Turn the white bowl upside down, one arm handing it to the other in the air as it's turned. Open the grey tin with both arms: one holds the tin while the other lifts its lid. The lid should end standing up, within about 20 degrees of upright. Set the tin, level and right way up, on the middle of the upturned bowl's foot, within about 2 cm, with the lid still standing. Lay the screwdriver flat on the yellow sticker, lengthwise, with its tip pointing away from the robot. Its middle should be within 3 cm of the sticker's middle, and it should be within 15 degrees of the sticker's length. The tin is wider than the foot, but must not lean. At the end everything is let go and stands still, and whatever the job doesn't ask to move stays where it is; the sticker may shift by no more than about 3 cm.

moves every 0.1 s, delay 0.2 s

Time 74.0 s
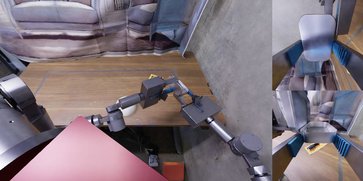C552 R557628350453507588588499547064e596616219 L549617352588509546492600497062e424630294 E534552

R500500500
hold
hold
R503501494
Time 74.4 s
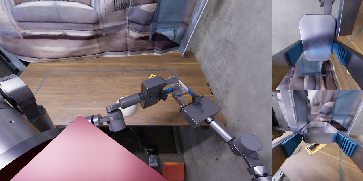C552 R557627350453507588588500547073e596616218 L549617352588509546492600497062e424630294 E534552

R505501489
R507501488
R507501488
R505501492
R505499493
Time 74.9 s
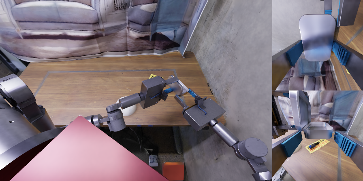C552 R559627346453507588588499547073e599617215 L549617352588509546492600496062e424630294 E534552

R506496490
R506496489
R506496489
R506496490
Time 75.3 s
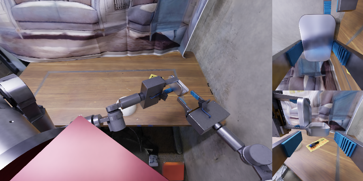C552 R561626342453507588588500547073e602618211 L549617352588509546492600496062e424630294 E534552

R504497493
R510487483
R516476472
R512487482
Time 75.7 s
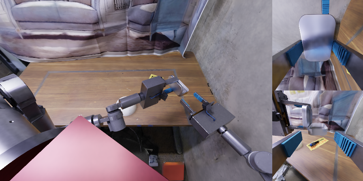C552 R564623337453507588588500547073e607618206 L549617352588509546492600496062e424630294 E534552

R504498496
hold
hold
hold
